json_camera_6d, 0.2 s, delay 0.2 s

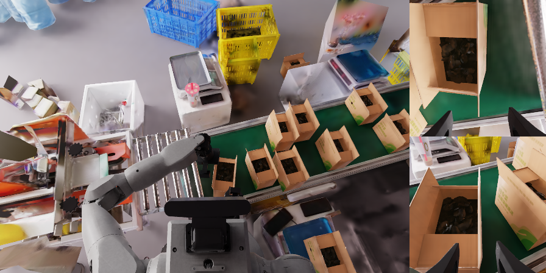R 136 248 1231, 12 -60 79, 99 11 -7, 35. L 29 121 1246, 19 45 87, -97 -2 22, 51. Camera 1418, -1 -47 -88
{"right": {"position": [0.136, 0.248, 1.231], "rotation": [0.045, -0.795, -0.605, 0.991, 0.111, -0.072], "gripper": 0.035}, "left": {"position": [0.029, 0.121, 1.246], "rotation": [-0.117, 0.893, -0.435, -0.974, -0.018, 0.224], "gripper": 0.051}}

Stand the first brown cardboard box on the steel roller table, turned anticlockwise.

{"right": {"position": [0.146, 0.241, 1.268], "rotation": [0.080, -0.793, -0.604, 0.991, 0.131, -0.040], "gripper": 0.035}, "left": {"position": [0.040, 0.144, 1.300], "rotation": [-0.118, 0.889, -0.442, -0.976, -0.020, 0.219], "gripper": 0.051}}
